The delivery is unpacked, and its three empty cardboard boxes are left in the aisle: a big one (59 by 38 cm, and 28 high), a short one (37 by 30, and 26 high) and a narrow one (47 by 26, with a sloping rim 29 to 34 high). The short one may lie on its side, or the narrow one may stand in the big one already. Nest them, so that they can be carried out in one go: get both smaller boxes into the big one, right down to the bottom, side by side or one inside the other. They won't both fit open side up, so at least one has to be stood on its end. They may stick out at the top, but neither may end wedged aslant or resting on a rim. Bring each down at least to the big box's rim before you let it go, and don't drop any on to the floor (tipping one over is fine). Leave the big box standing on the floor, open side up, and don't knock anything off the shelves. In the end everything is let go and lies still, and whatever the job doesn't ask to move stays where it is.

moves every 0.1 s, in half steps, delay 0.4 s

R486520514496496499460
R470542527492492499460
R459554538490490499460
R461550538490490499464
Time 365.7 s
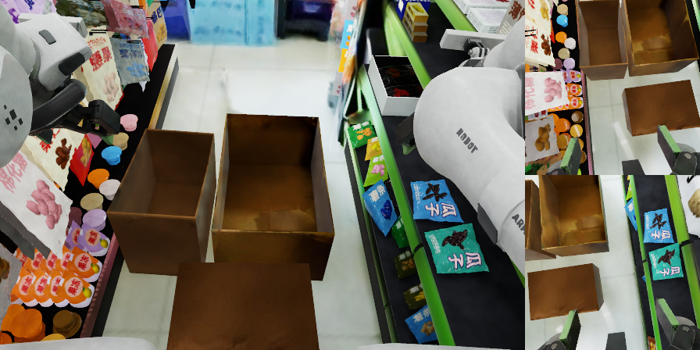C546 R569606366498588547600502501088e554562217 L431606365500588547600500501088e448562216

R462546532490490499474
R477528522494494499485
R477530522496492499495
R469538523493490497500
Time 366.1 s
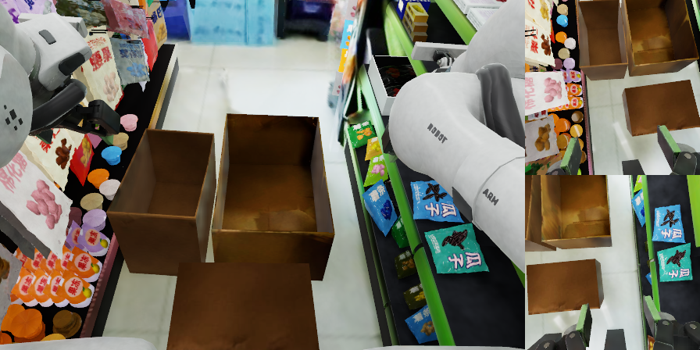C546 R562616372496592540600501508053e557554224 L431606365500588547600500501088e448562216

R456554531490488498500
R473534524494494499500
R475528520494494499500
R466536517493490497500
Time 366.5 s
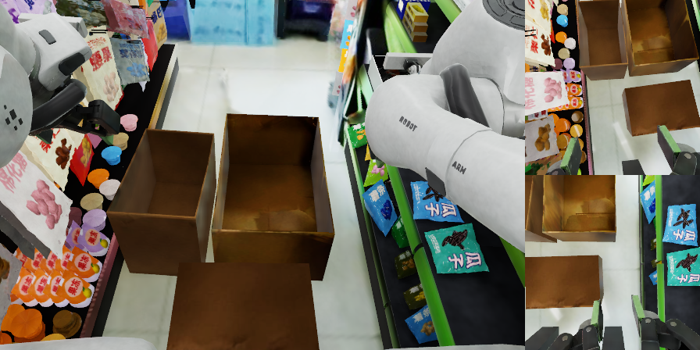C546 R557623375495593536599500514038e559548232 L431606365500588547600500501088e448562216

R453556527490488498500
R473534524494494499500
R474528516493492497500
R464534513493488495500
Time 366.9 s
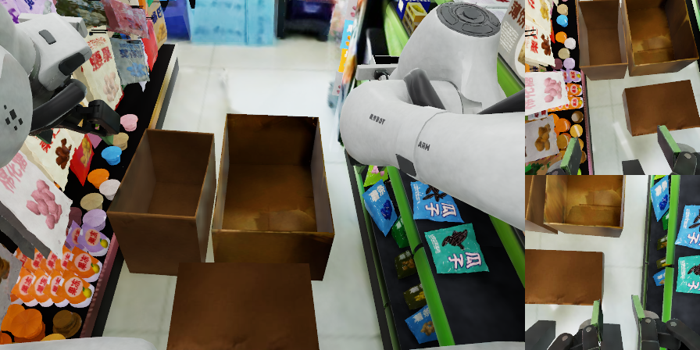C546 R548633380495596529598498522038e559542245 L431606365500588547600500501088e448562216

R453556521491488495500
R473536522495494497500
R476530514495492497500
R463534510493488493500
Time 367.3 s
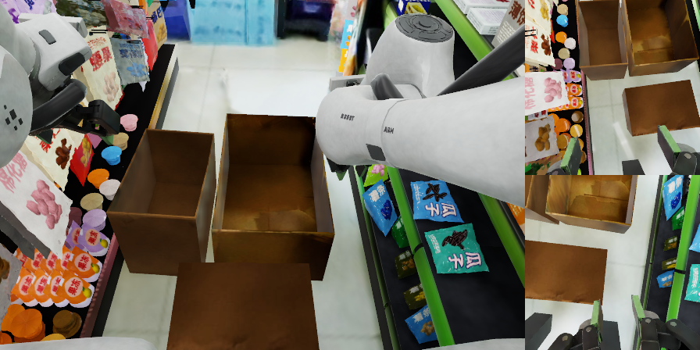C546 R541641384496597523596497529038e558538257 L431606365500588547600500501088e448562216

R451556513491486491500
R470536517495492495500
R475530510497492494500
R466534505497486492500
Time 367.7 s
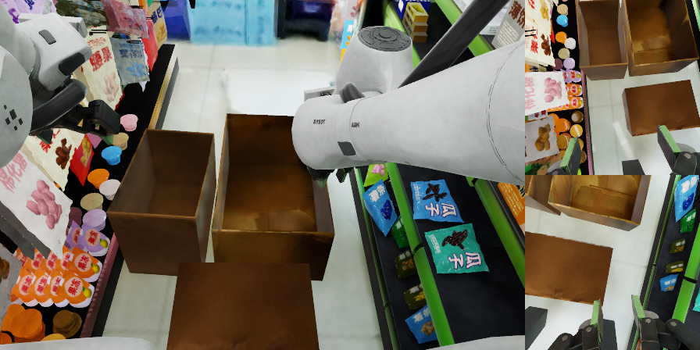C546 R534649387497598518593496537038e556536268 L431606365500588547600500501088e448562216

R448556506492484489500
R469538511495492495500
R475530506497492492500
R467534499499484490500
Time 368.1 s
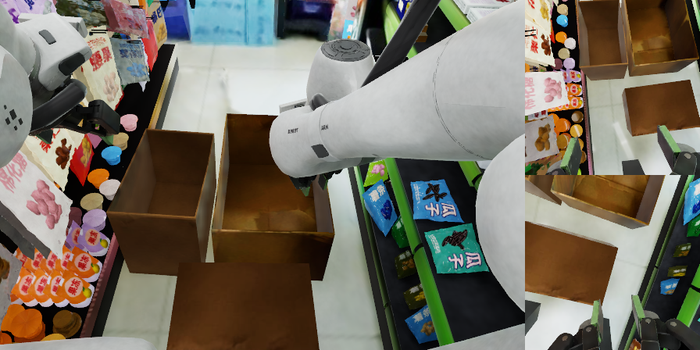C546 R526658388501599514589492546038e552535279 L431606365500588547600500501088e448562216

R449556495496482486500
R468538505499492492500
R476530500499490492500
R468534489501484490500
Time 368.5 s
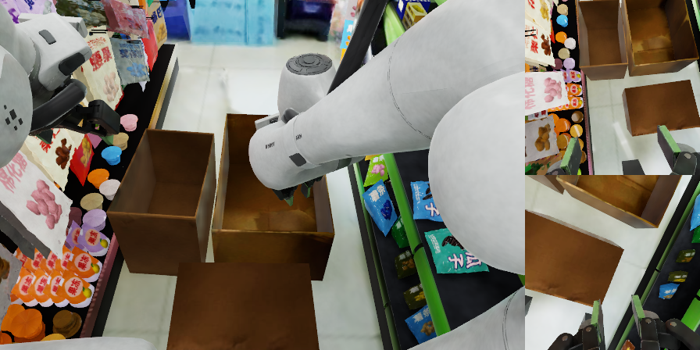C546 R520665389505599512584489553038e549536288 L431606365500588547600500501088e448562216

R451554481498482486500
R469536496499490492500
R477530495501490492500
R473534482502482488500
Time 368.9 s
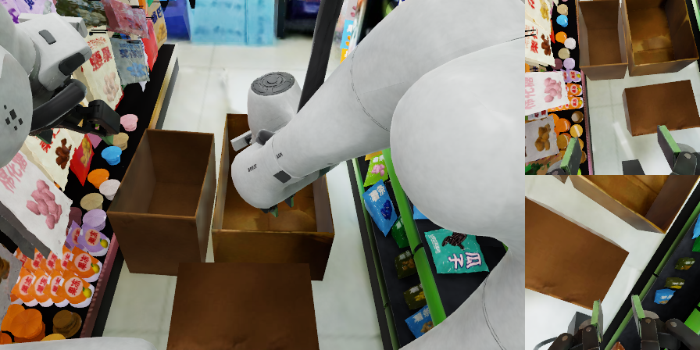C546 R511675387512599511576484563038e545538297 L431606365500588547600500501088e448562216

R457554466502480484500
R461552469504482485500
R472544472506482487500
R473542466506482487500
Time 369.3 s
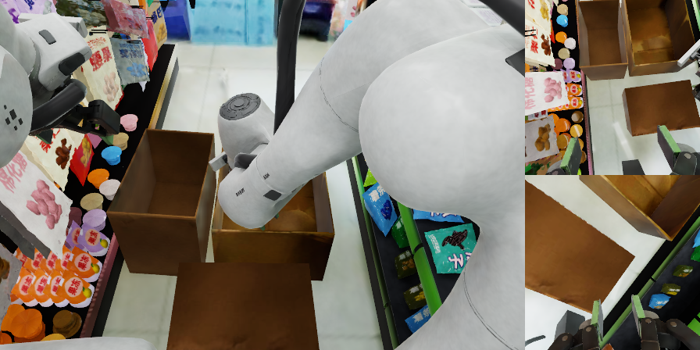C546 R504683384519597512566478572038e540541304 L431606365500588547600500501088e448562216

R476544459506482487500
R482546458508482487500
R483546456508480489500
R490528475505488493500
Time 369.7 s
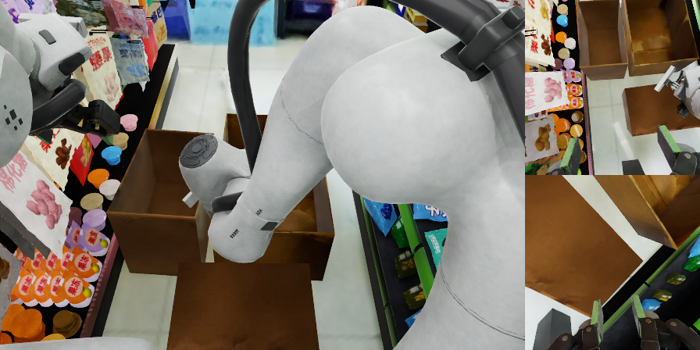C546 R496693376526595518553470580038e534544309 L431606365500588547600500501088e448562216

R496526474505490493500
R499532466507486493500
R493550442509482491500
R497532466505490495500
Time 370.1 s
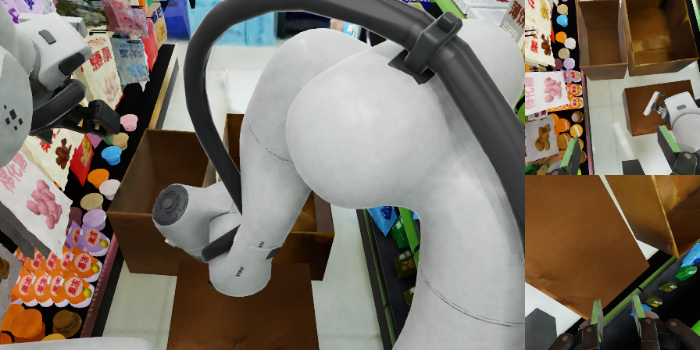C546 R492702367531592526539463584038e527547311 L431606365500588547600500501088e448562216

R504526475506492497500
R509534466507486495500
R510550442509482495500
R503532467506490497500
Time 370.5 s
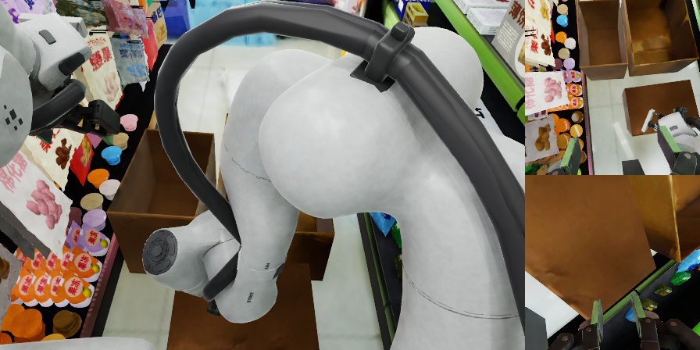C546 R491709358533589533528457586038e522550312 L431606365500588547600500501088e448562216

R509526478504492499500
R520534469504488497500
R522552446506486497500
R511532468506492499500
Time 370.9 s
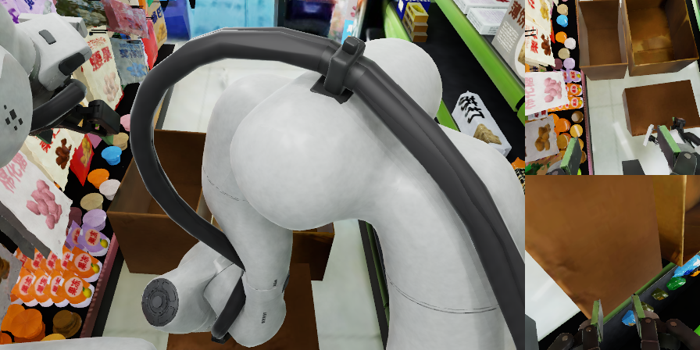C546 R492716350532586540519453586038e516554313 L431606365500588547600500501088e448562216

R513526478504494501500
R524534472504490501500
R536552454504488501500
R516534473504492501500
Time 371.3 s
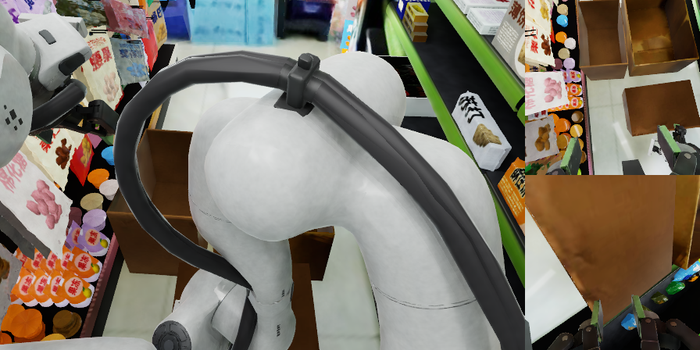C546 R495724342530584545510450586038e510559314 L431606365500588547600500501088e448562216

R517528481502494502500
R527536478503492504500
R541550464503490504500
R523536476502494502500
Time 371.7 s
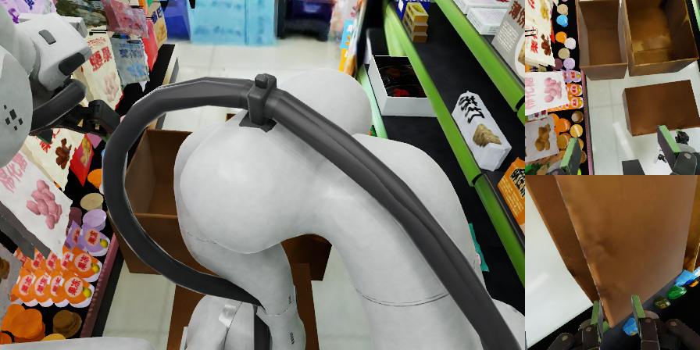C546 R500731336526583549505448586038e505564315 L431606365500588547600500501088e448562216

R512522486503496504500
R515520490501496504500
R524526484
R517522489500496502500
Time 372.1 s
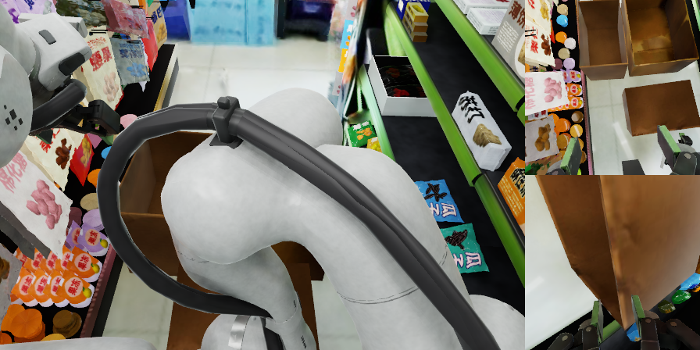C546 R507739329522583551501447585038e499571317 L431606365500588547600500501088e448562216

R507514495
R509512493
R509512493500498500500
R507512495
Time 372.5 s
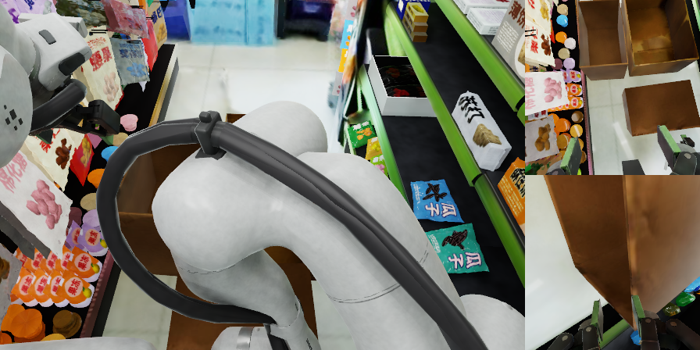C546 R510743327519583552499447585038e496576318 L431606365500588547600500501088e448562216

R507512495500498502500
R507512495
R506508497
hold
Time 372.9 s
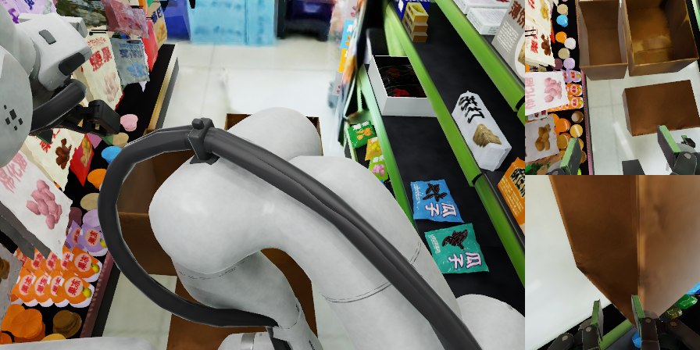C546 R512745326518583552498447585038e495579319 L431606365500588547600500501088e448562216

hold
hold
hold
R497502519510498501500
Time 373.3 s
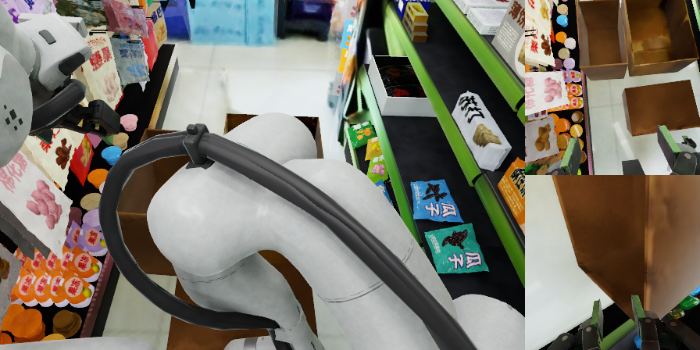C546 R513747325517583552498447585038e494580320 L431606365500588547600500501088e448562216

R496502539518498501500
R499504545520500501500
R500504542520502499500
R499502545518502499500
R498504543518500499500
R504500544514500500500
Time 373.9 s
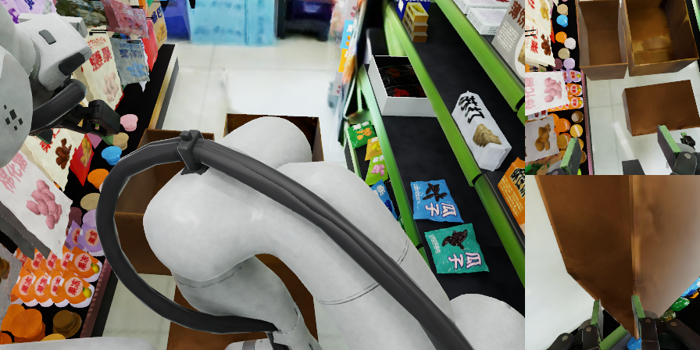C546 R512747330516579560498440580038e493582319 L431606365500588547600500501088e448562216

R506498544512500500500
R504488542508498501500
R501480544509496503500
R501476544507496505500
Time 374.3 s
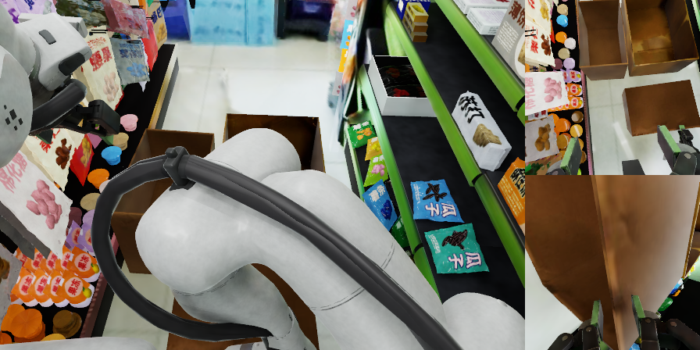C546 R512747341516569571498429570038e490586319 L431606365500588547600500501088e448562216

R501474546505494505500
R501476546505494505500
R501478546505492507500
R499480545505490507500
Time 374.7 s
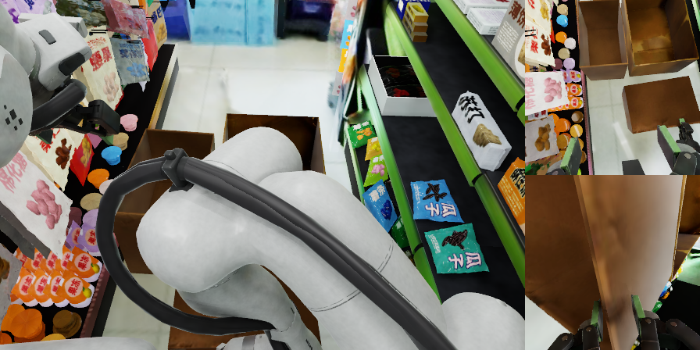C546 R512744349514565575498425566038e491586319 L431606365500588547600500501088e448562216

R501482544505490507500
R499482547505490509500
R497482547503488510500
R500490526503494506500
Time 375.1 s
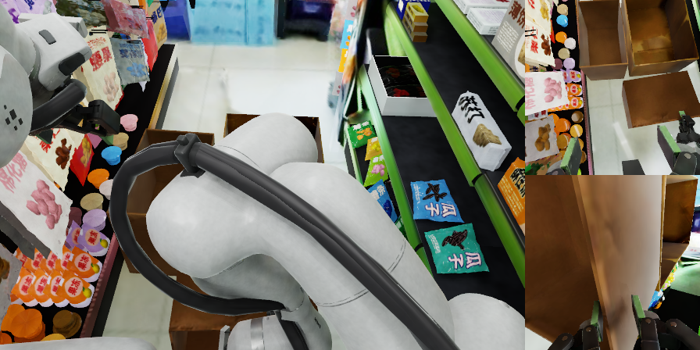C546 R512740359507563578498422563038e494583321 L431606365500588547600500501088e448562216

R500490524503496504500
R495492523503492504500
R498490529503492506500
R503494518
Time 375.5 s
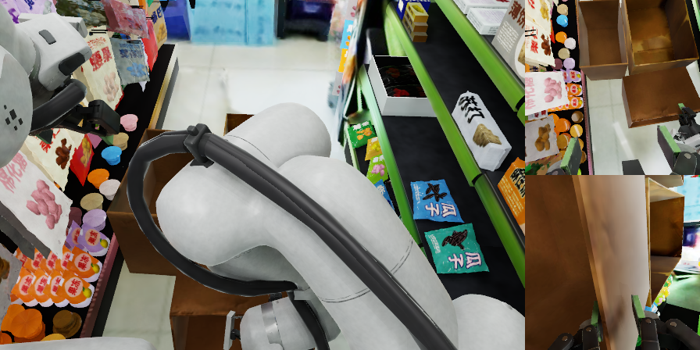C546 R511737368497560580498420560038e497581323 L431606365500588547600500501088e448562216

R498496512501496504500
R496496513503494504500
R499494518503496504500e493502493
R502496516500496502500e490502489
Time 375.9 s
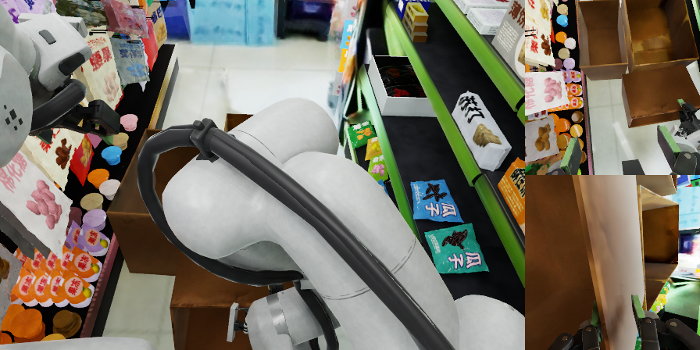C546 R510735373491558581499419558038e498580325 L431606365500588547600500501088e448562216

R498496512500496502500
R498498514502496502500
R501500510
R503500506
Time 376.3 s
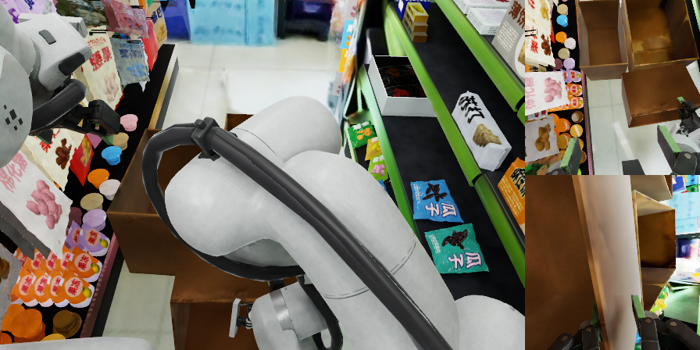C546 R510734375487557581499418558038e499580325 L431606365500588547600500501088e448562216

hold
hold
hold
R500498502500500500462
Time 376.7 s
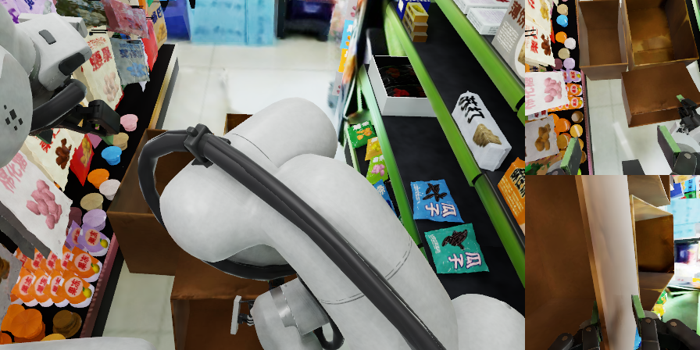C546 R509734377485556581498418557038e498581324 L431606365500588547600500501088e448562216

R500496502500500500462
R501488504500500500465
R501482504498500500475
R501474506498500500486e499476478
R502476500498500500489e496476476
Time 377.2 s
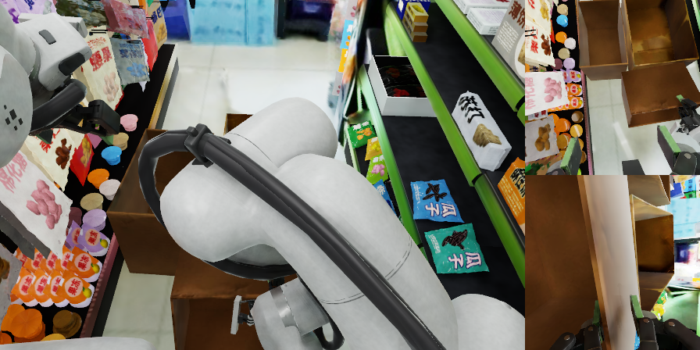C546 R509733377485556581498418557030e498580324 L431606365500588547600500501088e448562216

R499488494498500500492
R497498496500500500494
R503498504502502500494
R501498504502500500494
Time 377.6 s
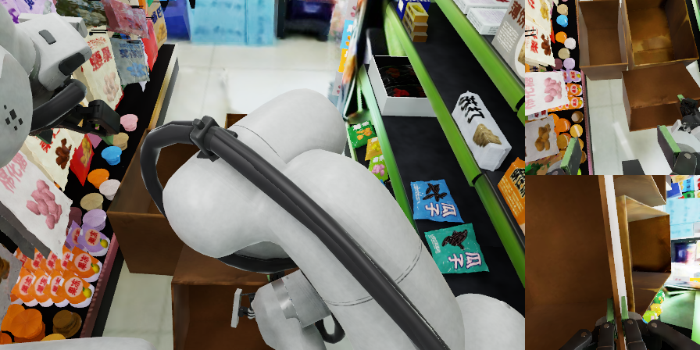C546 R510729379485557581499418557006e499577323 L431606365500588547600500501088e448562216

hold
hold
hold
hold
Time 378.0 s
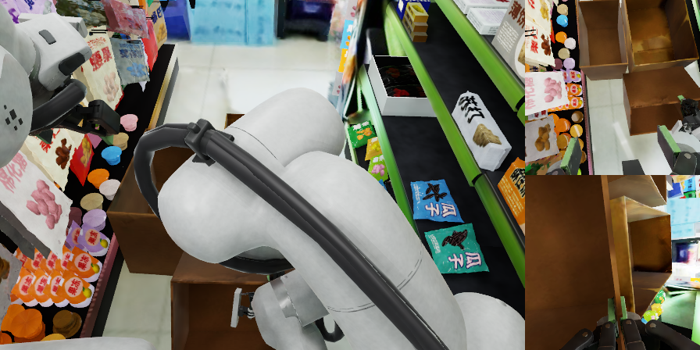C546 R509728379485557581498418557006e498576321 L431606365500588547600500501088e448562216

R500482498
R500466498
R497436494
R495420493498502500494
R488402488498504500494
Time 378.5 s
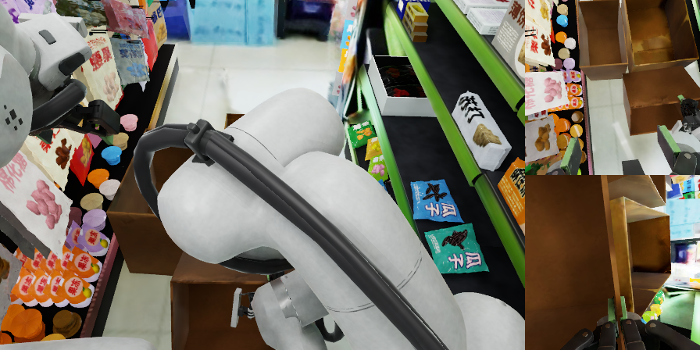C546 R509728379485556581498418557006e499574320 L431606365500588547600500501088e448562216

R484392484
R475390479500506498494
R472392478498508498494
R463398485497510496494
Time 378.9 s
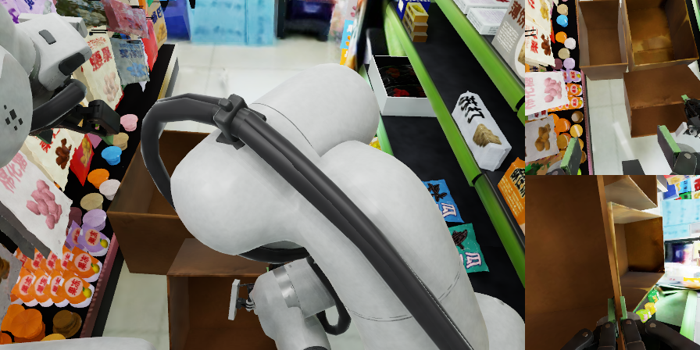C546 R508713377485557581499418557006e509560312 L431606365500588547600500501088e448562216

R460400490495510497494
R461408494495512497494
R459416496494512499494
R462426500494514499494
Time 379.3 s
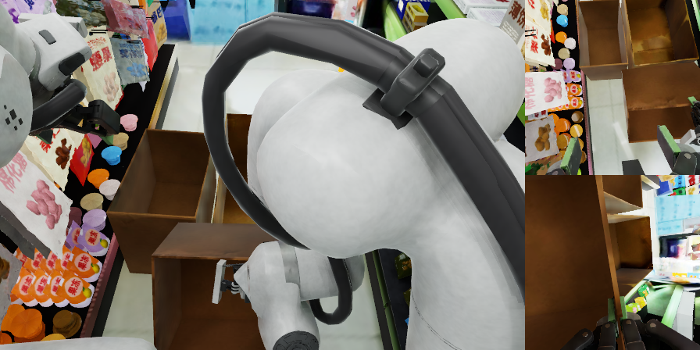C546 R501690374490557581501418558006e528543299 L431606365500588547600500501088e448562216

R460432504492514499494
R463434508490514499494
R467436511488514500494
R477438520484516502494
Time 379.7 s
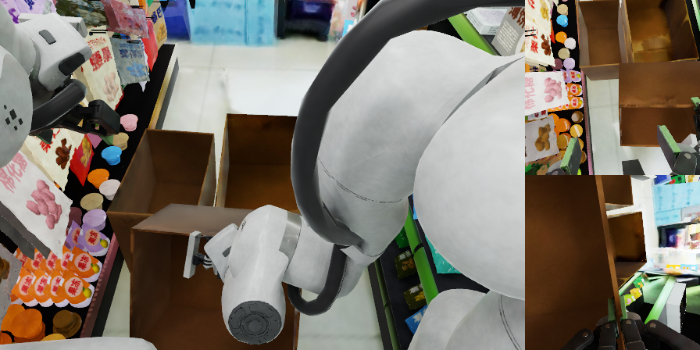C546 R494674373498560580506420560006e545536289 L431606365500588547600500501088e448562216

R481442525482520505494
R495446537479522507494
R505448548477522509494
R520456556477520511494
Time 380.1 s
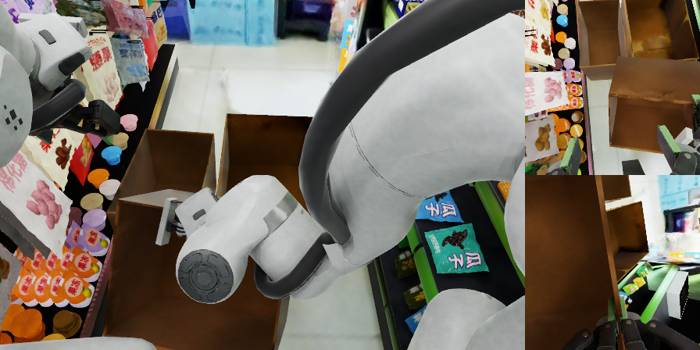C546 R487659376508567574515426566006e554535284 L431606365500588547600500501088e448562216

R526462555479518511494
R522476539485512508494
R522480541487510510494
R531482548486514512494
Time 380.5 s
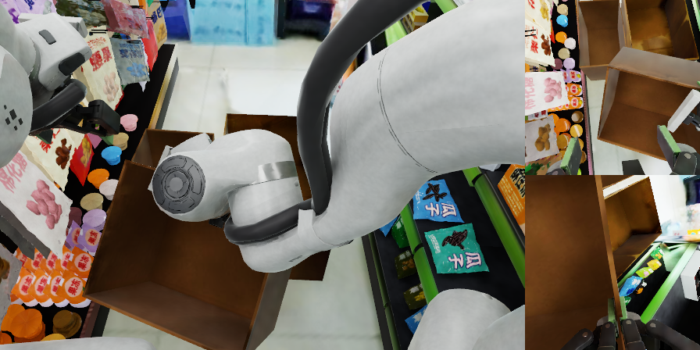C546 R489650385515579560532439573006e557535284 L431606365500588547600500501088e448562216

R536480555486514512494
R534482554488512512494
R534490550488512512494
R541488559486514514494
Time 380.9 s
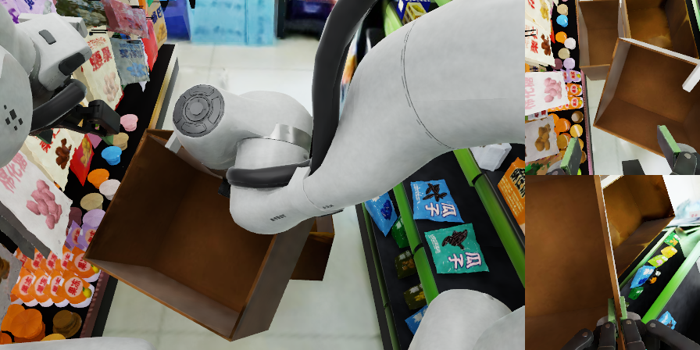C546 R495647392515585550542449575006e558535285 L431606365500588547600500501088e448562216

R522488541493508509494
R520490538493506509494
R530496540492510511494
R550490561490514512494
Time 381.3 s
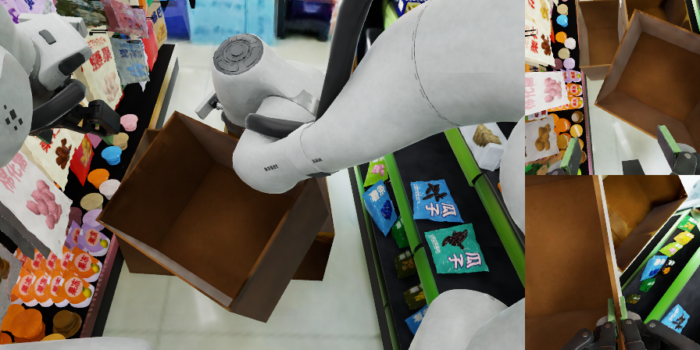C546 R506645404512592537557463574006e557536289 L431606365500588547600500501088e448562216

R543492560492514511494
R536498553492512511494
R533496548494510511494
R540496551494510511494
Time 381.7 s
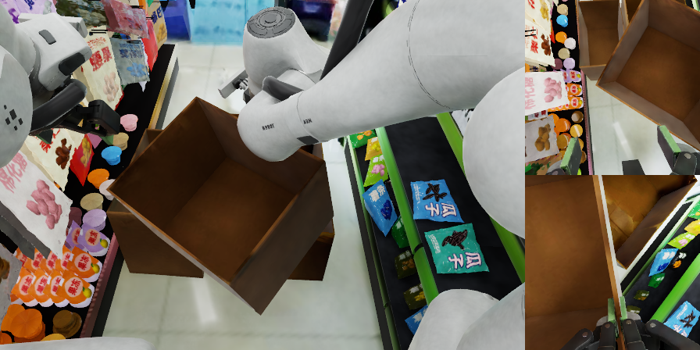C546 R513644410509595531564471572006e555536292 L431606365500588547600500501088e448562216

R540498553494512511494
R536500549495512509494
R534502550497512509494
R536504551496514511494
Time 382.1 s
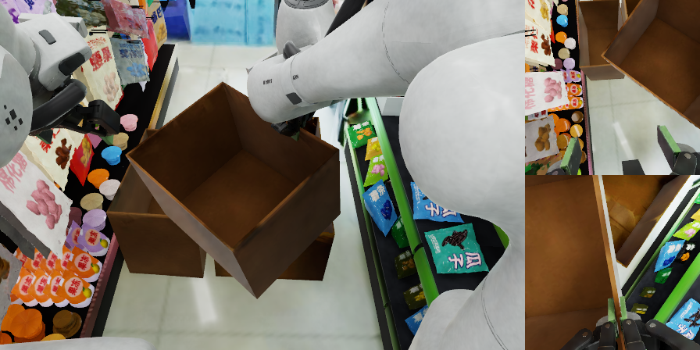C546 R521645420504597523572481566006e548538297 L431606365500588547600500501088e448562216

R547504560496514511494e482524553
R541508559495514509494e486528557
R535510558498516510494
R537512561498516510494
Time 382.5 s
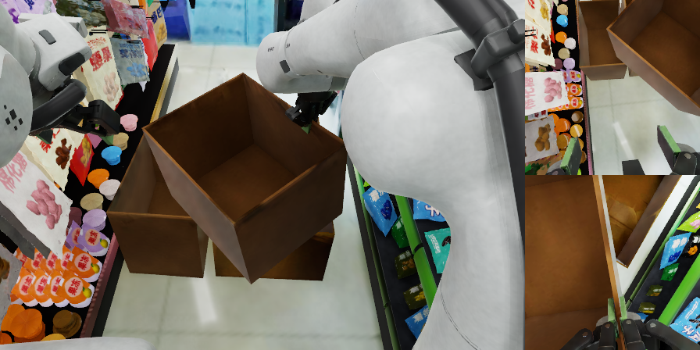C546 R531647430499598518581490558006e540542306 L431606365500588547600500501088e448562216

R525508543499510506494
R524508541499512506494
R525514547499518508494
R540526563499520508494
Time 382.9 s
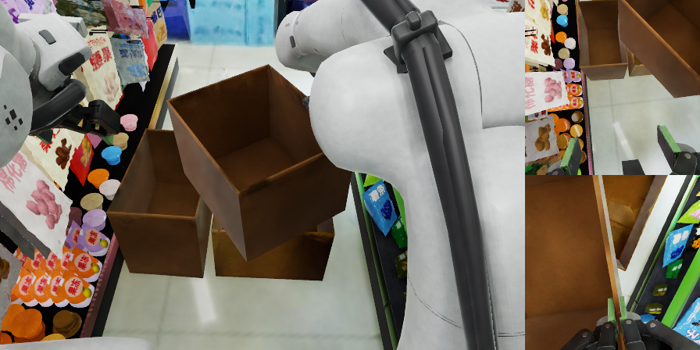C546 R540651441494599515588498547006e536547316 L431606365500588547600500501088e448562216

R527518545501512504494
R512516539503514504494
R513522545503520506494
R529542560503524506494
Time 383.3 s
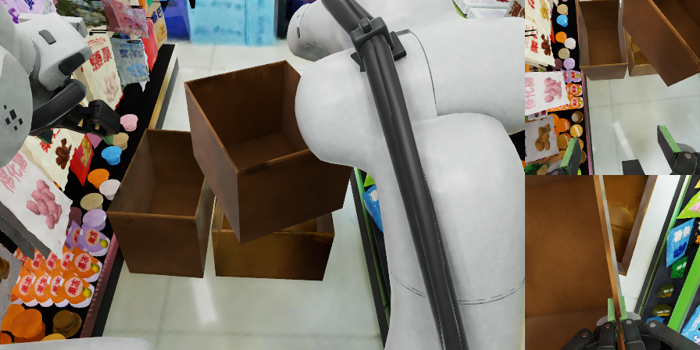C546 R545655448492599514592502538006e535553324 L431606365500588547600500501088e448562216

R521530543502514502494
R503522536504514501494
R495528537506520501494
R505550546506522499494
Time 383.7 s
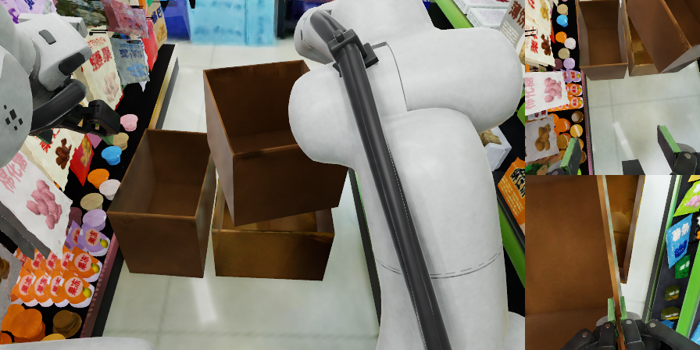C546 R549661456490598515597506525006e534560332 L431606365500588547600500501088e448562216

R507540535504514497494
R498522525504508499494
R494512517504508501494
R498524514504508499494
